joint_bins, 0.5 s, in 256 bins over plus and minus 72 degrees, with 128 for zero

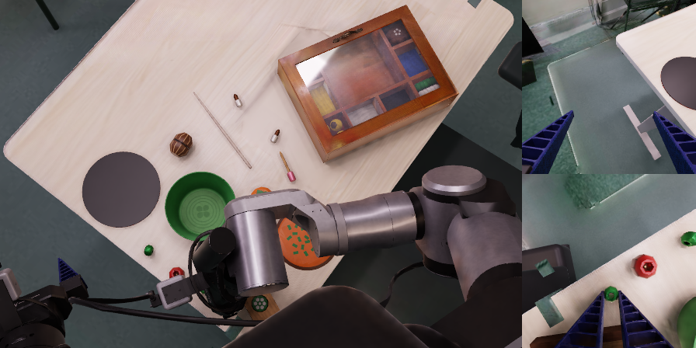R joints -37 -30 56 -107 -41 75 -103, 275 6 12, 7 38 -92, 99 -16 1, 20. L joints 4 9 0 -119 13 54 97, 431 231 86, 79 -10 -60, -15 -99 -3, 103. Camera 136 -16 1105, 23 -14 -96, -54 -84 0

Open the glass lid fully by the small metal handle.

126 125 124 120 124 136 132 67 128 128 128 128 128 128 128 255
